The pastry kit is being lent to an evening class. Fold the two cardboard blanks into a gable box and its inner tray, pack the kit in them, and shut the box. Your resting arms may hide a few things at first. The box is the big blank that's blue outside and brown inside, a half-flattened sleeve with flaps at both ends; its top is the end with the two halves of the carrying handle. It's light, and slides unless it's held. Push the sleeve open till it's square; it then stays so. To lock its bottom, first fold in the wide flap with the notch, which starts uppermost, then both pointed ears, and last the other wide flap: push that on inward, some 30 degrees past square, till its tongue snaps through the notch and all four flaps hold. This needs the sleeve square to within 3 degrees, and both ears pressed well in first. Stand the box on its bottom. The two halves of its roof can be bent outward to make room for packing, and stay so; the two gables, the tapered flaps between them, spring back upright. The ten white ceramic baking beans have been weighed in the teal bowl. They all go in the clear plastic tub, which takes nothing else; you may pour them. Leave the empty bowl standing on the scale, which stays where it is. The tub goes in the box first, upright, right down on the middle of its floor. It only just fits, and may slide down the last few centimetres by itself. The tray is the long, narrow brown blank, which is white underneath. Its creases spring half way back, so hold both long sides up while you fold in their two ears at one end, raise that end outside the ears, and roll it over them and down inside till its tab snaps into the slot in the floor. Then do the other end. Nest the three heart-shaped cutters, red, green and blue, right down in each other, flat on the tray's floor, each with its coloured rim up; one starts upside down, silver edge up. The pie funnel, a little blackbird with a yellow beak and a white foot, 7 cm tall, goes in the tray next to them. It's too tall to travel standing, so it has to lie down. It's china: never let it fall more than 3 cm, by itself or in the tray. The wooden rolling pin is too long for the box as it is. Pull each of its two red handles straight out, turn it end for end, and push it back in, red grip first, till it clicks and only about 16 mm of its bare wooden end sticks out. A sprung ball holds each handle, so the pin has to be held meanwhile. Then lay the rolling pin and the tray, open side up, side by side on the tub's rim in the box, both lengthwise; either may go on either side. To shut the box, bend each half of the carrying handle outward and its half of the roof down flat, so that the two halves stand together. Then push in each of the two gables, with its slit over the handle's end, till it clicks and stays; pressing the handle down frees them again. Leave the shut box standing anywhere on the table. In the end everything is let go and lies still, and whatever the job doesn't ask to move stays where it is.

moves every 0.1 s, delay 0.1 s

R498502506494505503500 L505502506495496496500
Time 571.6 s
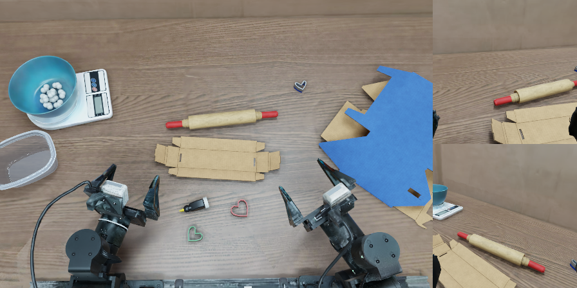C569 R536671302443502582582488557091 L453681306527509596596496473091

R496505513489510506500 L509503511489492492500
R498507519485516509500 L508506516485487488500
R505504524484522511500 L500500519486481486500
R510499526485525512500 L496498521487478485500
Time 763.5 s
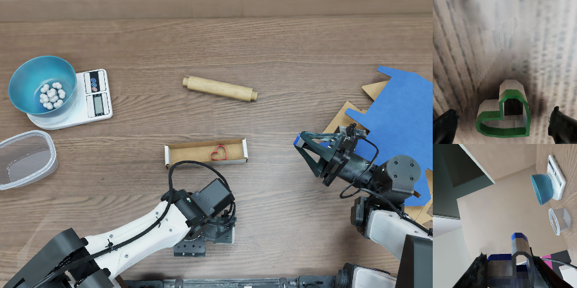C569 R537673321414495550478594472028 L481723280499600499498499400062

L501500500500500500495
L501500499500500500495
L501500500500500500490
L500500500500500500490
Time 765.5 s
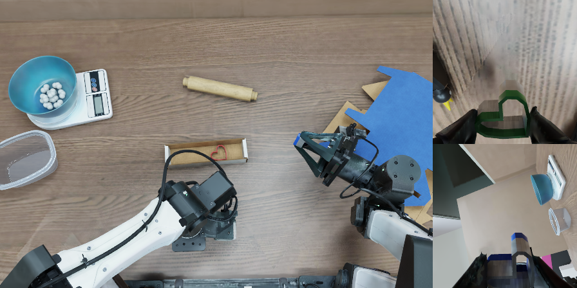C569 R537673321414495550478594472028 L481711279498600497508497400034

L502492503503430499500
L505492518505440499500
L508491534507452500500
L508492534507469501500
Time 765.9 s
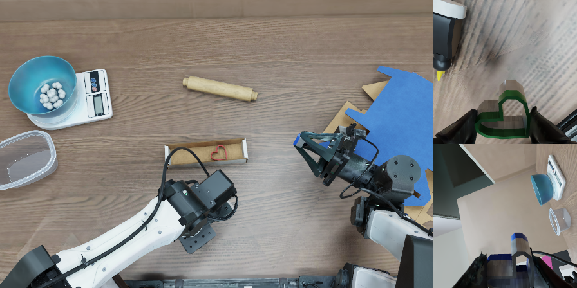C569 R537673321414495550478594472028 L481710280499600499562500422034

L506495537507474503500
L505495542509476504500
L506495550510474505500
L505495551511474506500
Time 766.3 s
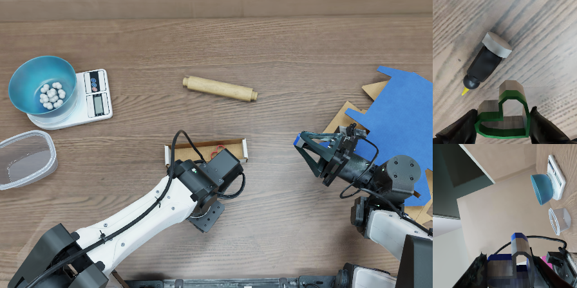C569 R537673321414495550478594472028 L483709290497600502582504442034

L504495552511474506500
L503494551512474507500
L502494551512473507500
L502494551511473507500
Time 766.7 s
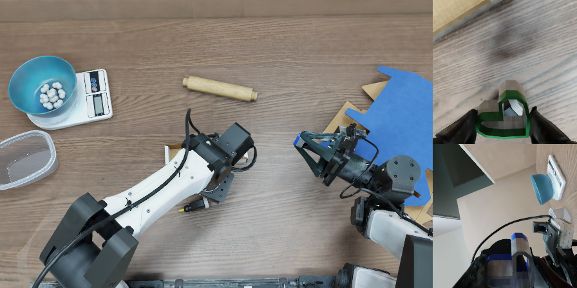C569 R537673321414495550478594472028 L487709305491599509593511465034

L500495549510473508500
L499495545510476507500
L498495535509481506500
L497499528508484506500
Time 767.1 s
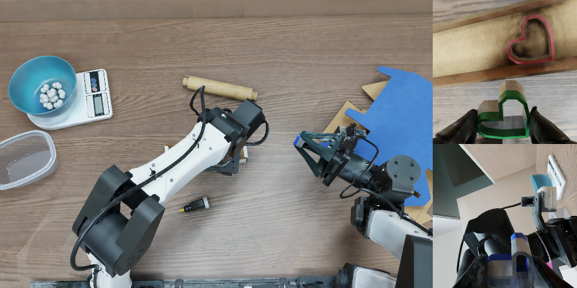C569 R537673321414495550478594472028 L490709318484598513598518490034

L498502524507486506500
L498504522506487506500
L497504519505489506500
L496501516505492505500
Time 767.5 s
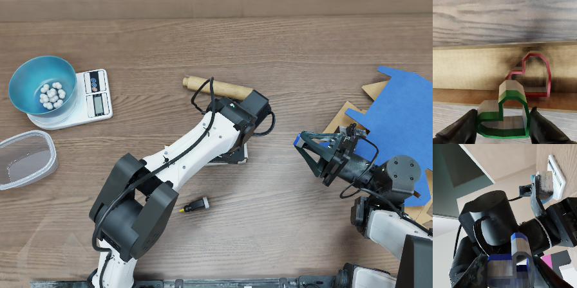C569 R537673321414495550478594472028 L491710324479597514598521503034

L496501512504495504500
L497502509504497504500
L498504509504498503500
L499505508504498503500
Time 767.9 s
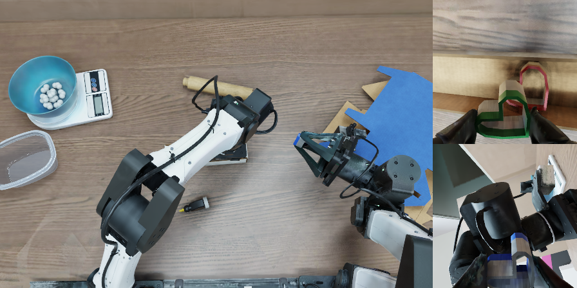C569 R537673321414495550478594472028 L492712325477596514597522508034

L499506508504499503500
L497504507503499503500
L496503505502499504500
L495502504502500504500
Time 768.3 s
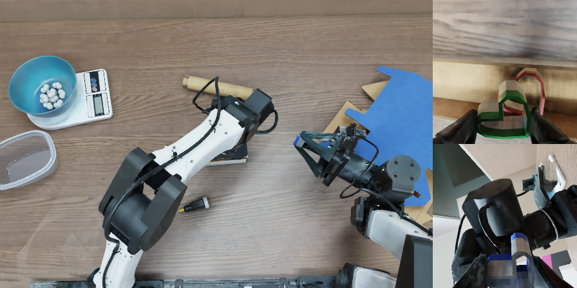C569 R537673321414495550478594472028 L492713326477596515597521510034

L495501505502500504500
L495500505502500504500
L495500505502500504500
L496500504502500503500
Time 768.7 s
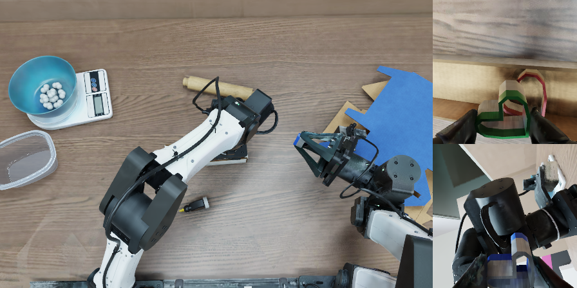C569 R537673321414495550478594472028 L492713327476596515597523510034

L498499504
L499498503
L500498502
hold
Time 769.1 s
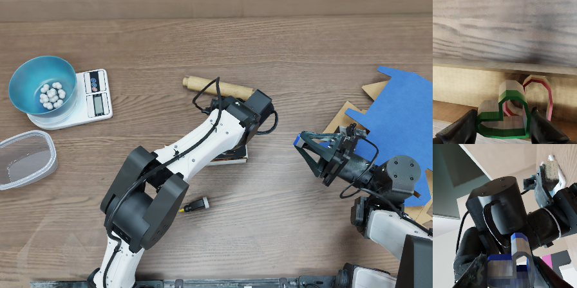C569 R537673321414495550478594472028 L491713327474595517596525510034

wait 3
L503503499
L505506498
L506508497
L508509496
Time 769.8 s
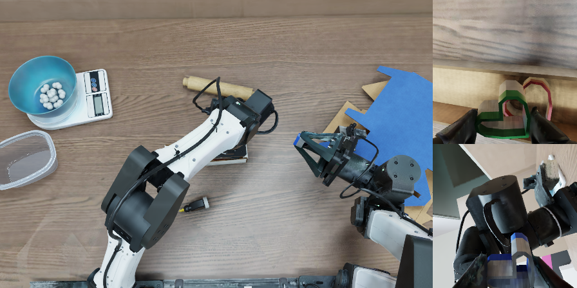C569 R537673321414495550478594472028 L491714328473595517596525511034

L507507496
L505505496
L503503497
L502503497
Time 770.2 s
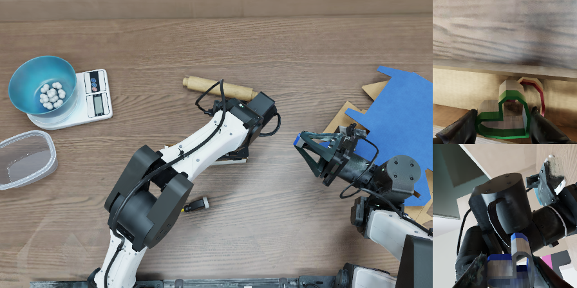C569 R537673321414495550478594472028 L492715327474595517596525511034

L502503497
L502503497
L502505496
L502507497
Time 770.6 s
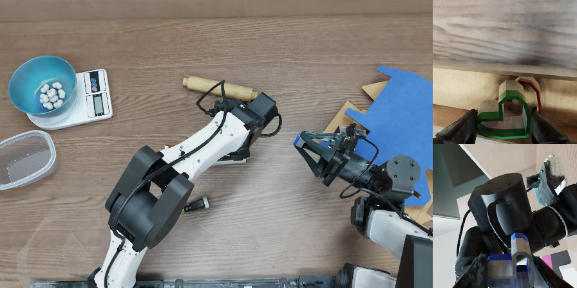C569 R537673321414495550478594472028 L493715327474595518596524511034

L500506497
L499504497
L498502497
L498502497
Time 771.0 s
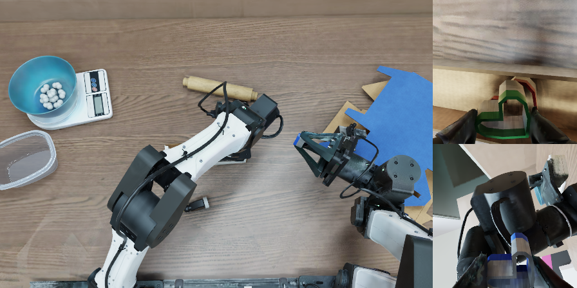C569 R537673321414495550478594472028 L494717327474595518596524511034

L498502497
L498502497
L500502496
L503501496
L505501496
L506501496
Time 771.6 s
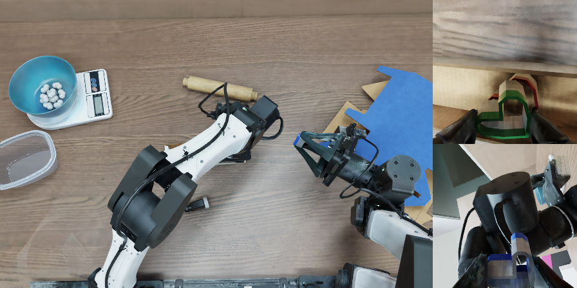C569 R537673321414495550478594472028 L494717326474595517596525510034

L505501497
L505501497
L504500498
L504501499
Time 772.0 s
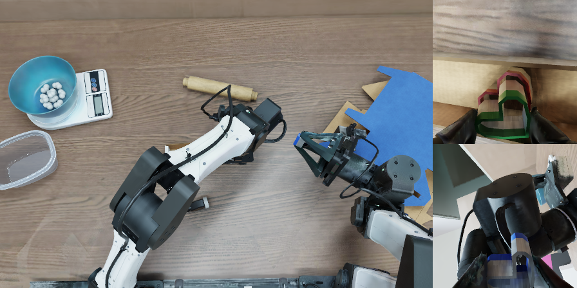C569 R537673321414495550478594472028 L495717325474595518596525511034

L504501499
L504501499
L503501499
L503501500
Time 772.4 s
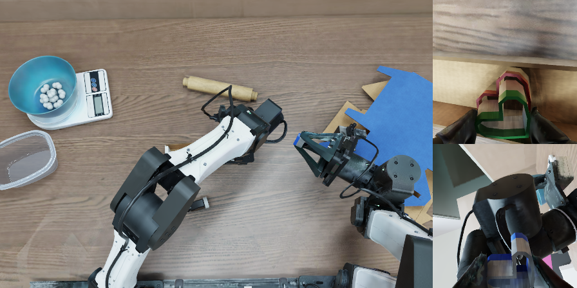C569 R537673321414495550478594472028 L496717325474595518596525511034

L503501500
L503500500
hold
hold
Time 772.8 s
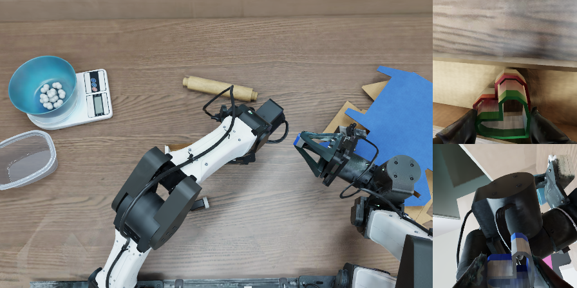C569 R537673321414495550478594472028 L496717326474595518596524511034

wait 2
L501500498
L501500497
L501500496
L501500496
L501500496
L500500496
L500500496
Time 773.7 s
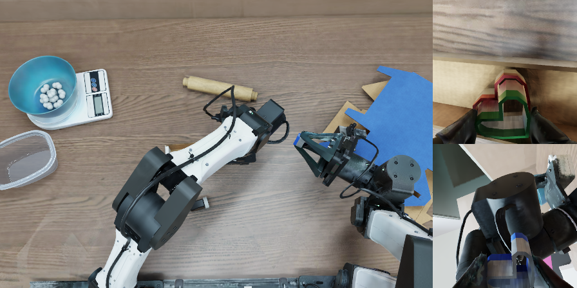C569 R537673321414495550478594472028 L497717325474595518596524511034

L499500497
L499500497
L498500498
L498500498
L498500497
L499500498
L499500498
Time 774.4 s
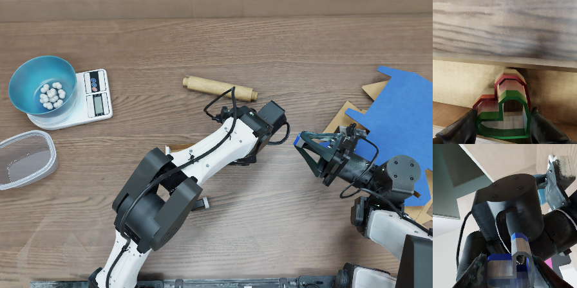C569 R537673321414495550478594472028 L497717325474595518596524511034

hold
hold
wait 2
L499500500500500500514
L499500500500500500511
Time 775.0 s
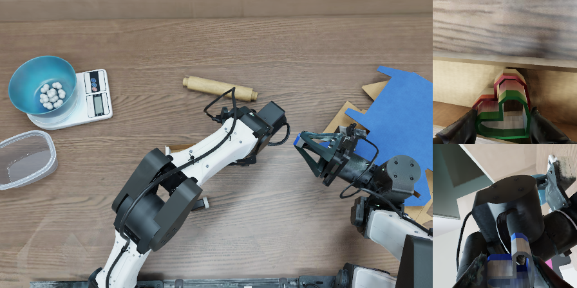C569 R537673321414495550478594472028 L497717325474595518596524511036

L499500500500500500506
L501498504
L501496506
L501496506
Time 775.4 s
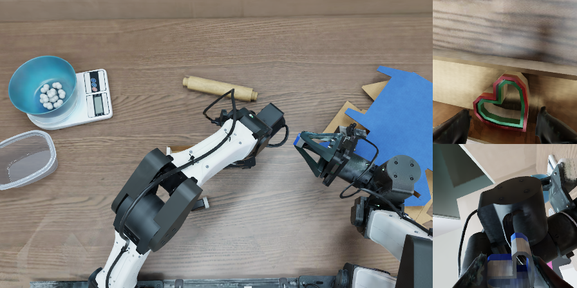C569 R537673321414495550478594472028 L497718323474595516597524510045

L503488508503500499500
L504480510504500498500
L505475510505500498500
L504472509504500498500
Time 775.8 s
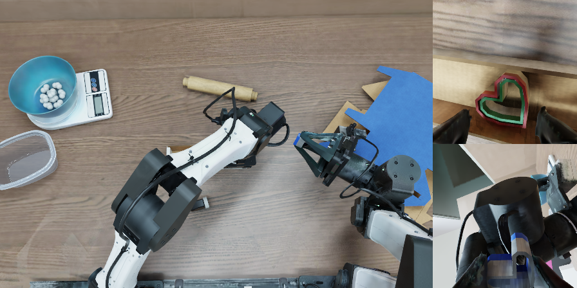C569 R537673321414495550478594472028 L497717323474595516596524510045

L501474506503500499500
L501477506503500499500
L501481506504500499500
L502483507505500498500
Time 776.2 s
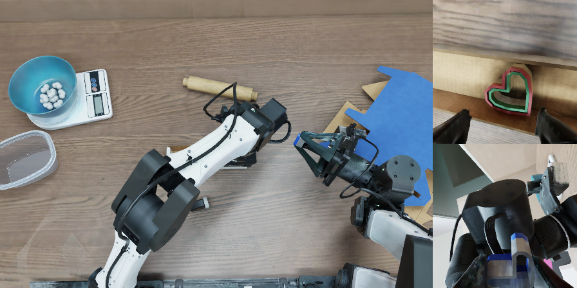C569 R537673321414495550478594472028 L496714322472595514596526510045

L502484508505500498500
L502484508505500498500
L502484508505500498500
L503484508505500498500
L502485507504500498500
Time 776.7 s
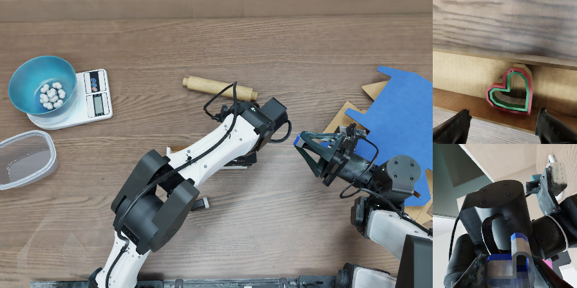C569 R537673321414495550478594472028 L497713323473595515596526510045

L501490505503500499500
L500496502
hold
hold
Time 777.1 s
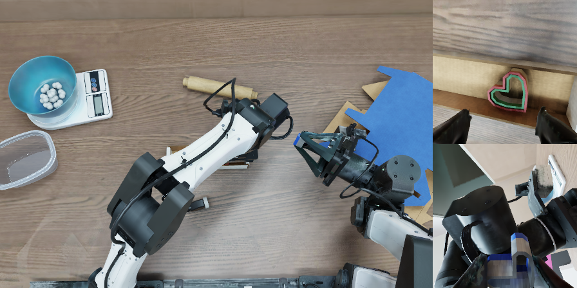C569 R537673321414495550478594472028 L497709324474595518596524511045

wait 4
L499502500
L499502500
L500502499
hold
L497497497503504495500
L493492494506509490500
L492487489507514487500
L494483487507516486500
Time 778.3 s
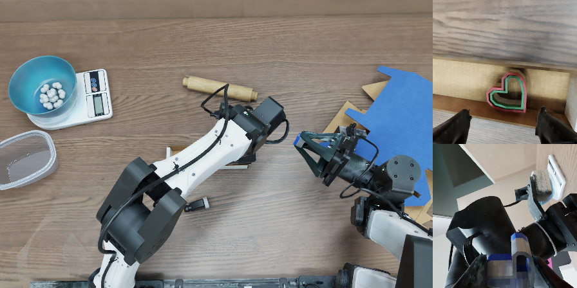C569 R537673321414495550478594472028 L497708324481595525598517508045

L496488486506518486504
L496493484505519487500
L497495484505520487500
L498495484505520487500
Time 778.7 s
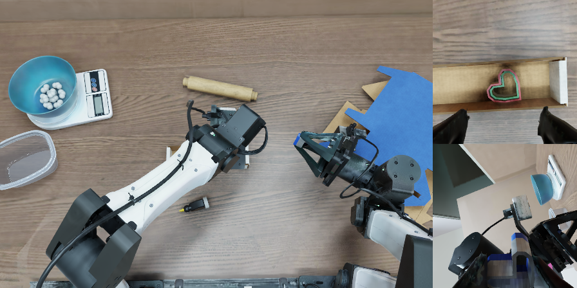C569 R537673321414495550478594472028 L496702323503592539600499493048

L499495483506520487500
L500495483506521486500
L501495482506521486505
L502495482506522486505
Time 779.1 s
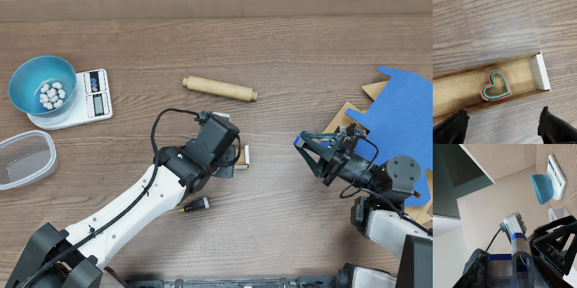C569 R537673321414495550478594472028 L495698321525585547596485476049

L503496481506522486500
L504496481506523486500
L504495480506523486500
L505494480507523485500
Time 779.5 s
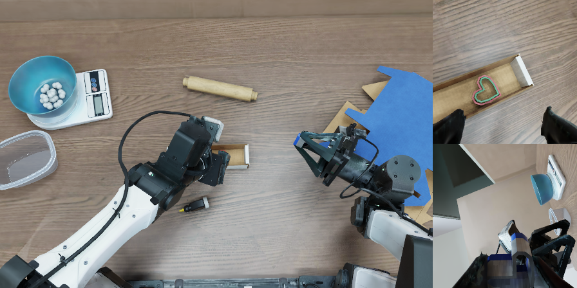C569 R537673321414495550478594472028 L495694319545574550587475458053

L506493479508523484505
L507494478508524484505
L507496477506524485500
L507498477506524485500
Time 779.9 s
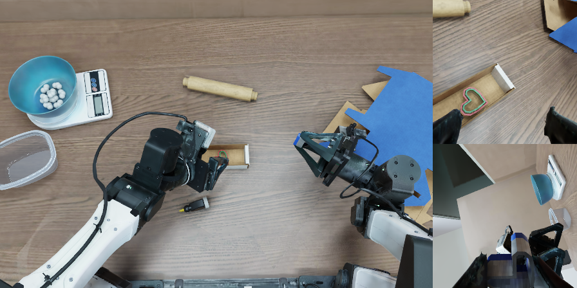C569 R537673321414495550478594472028 L495690317564559549574468441057

L507497476506524484500
L507497475506525483500
R486500493500494500500 L507495475506524484505
R472500487499487500500 L506495475505523485505
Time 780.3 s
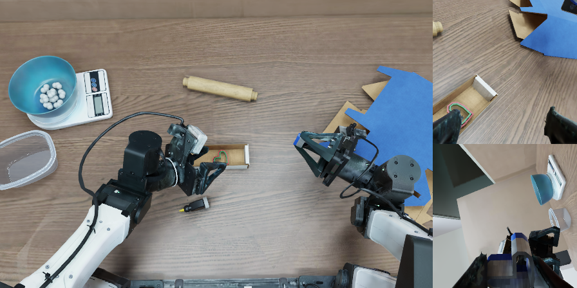C569 R537673321414495550479594472028 L495686315580543541557465426058

R468500485499485500500 L506500476503520488500
R465499483500483500500 L504500477503519487500
R463498482500482500500 L503499477503519487500
R468498484500484500500 L502501478501517489500
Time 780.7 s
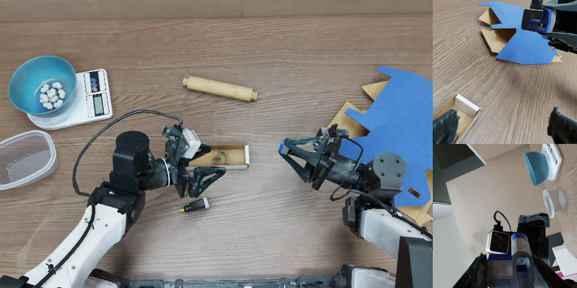C569 R527673316407496536483593468028 L497682313591527532540467415062

R468497483501485500500 L502501478501518489500
R468498483500485500500 L502500479502517489500
R469498483500485500500 L501502479500516489500
R479498490500490500500 L500505480496513492500
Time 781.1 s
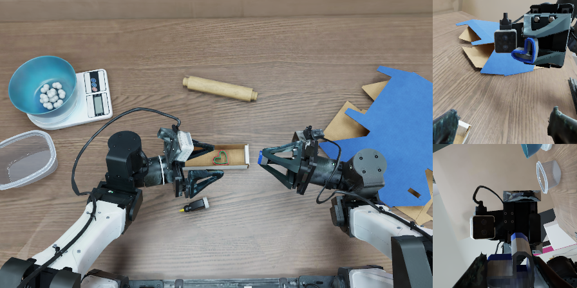C569 R516672310402495520489593466028 L497678311597514522525473407062

R483499491500492500500 L500506481494512494505
R484499491500492500500 L500504483496511494505
R484499491500492500500 L500503484497510495500
R486499492500493500500 L500507485494509496500
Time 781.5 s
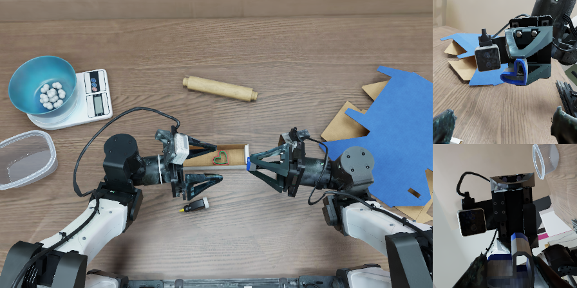C569 R511672306401496511492593465028 L498675309599506514515476404066

R488499493501494500500 L500507486495508497500
R489499494501494500500 L499508487494508497500
R489498494500494500500 L499508488494507498500
R489498494501494500500 L499509488494507498500
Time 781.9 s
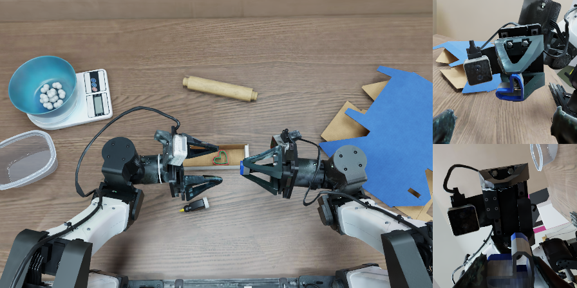C569 R507672304400496506494593464028 L499673308600501509509479403066

R491499494501495500500 L498509489494506499500
R494500496500497500500 L498511489493506499500
R495499498 L498511490494505499500
R496499498 L499512491493504500500
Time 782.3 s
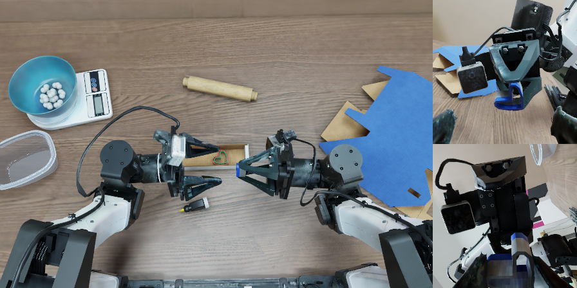C569 R506672303400496503495593465028 L499671307600498506505481402066

R496499499 L498513491491504501500
R497499499 L498512492493503501500
R498499499 L499509493496503501500
R499500500 L499506496
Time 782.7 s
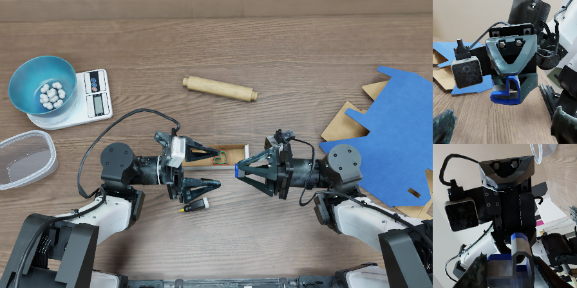C569 R505672303400495502495593465028 L499674305600499504503476403066

L500502498
hold
hold
hold
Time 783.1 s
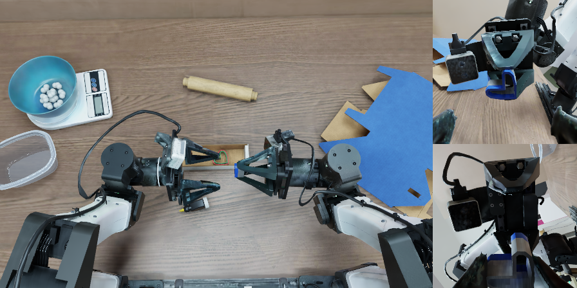C569 R505672303400495501495593465028 L498674305600499502502474403066

hold
hold
L507500502499502498500
L513500503498504496500
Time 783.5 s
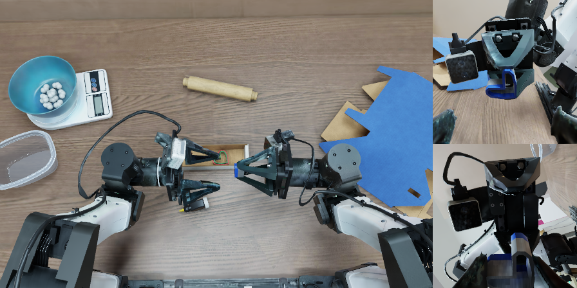C569 R505672303400495501495593465028 L499674305600499502502476403066

L513501503494504496500
L514499503491503498500
L514495504493502498500
L514492505497502498500
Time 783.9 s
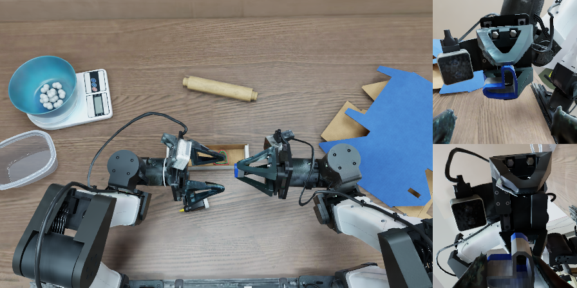C569 R505672303400495501495593465028 L502676304600496497496473404066

L511493506
L510492506
L511492506
L513492506
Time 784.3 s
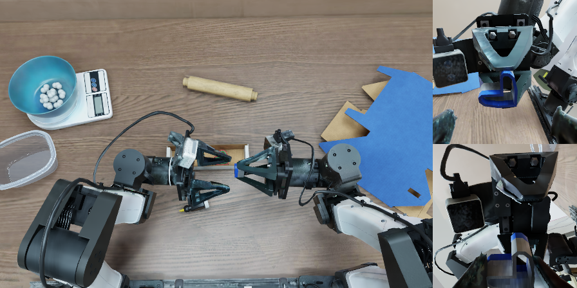C569 R505672303400495501495593465028 L504677304600495495494470405066

L512492506502498498500
L508491506503498498500
L506491507503498498500
L505491507503498498500
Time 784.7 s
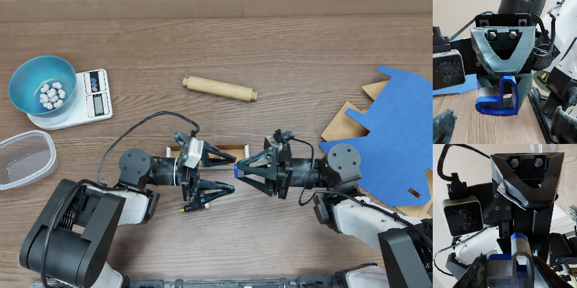C569 R505672303400495501495593465028 L506677303600495495494468405066

L505492506503498498500
L504492506503499499500
L504492505503499499500
L503493504503499499500
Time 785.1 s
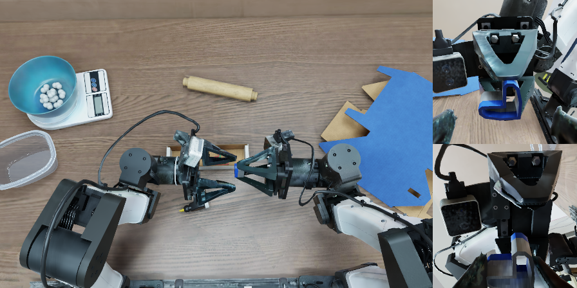C569 R505672303400495501495593465028 L507676304600495496495469405066

L502495502
L501496501
L500496500
L500497500501500499495
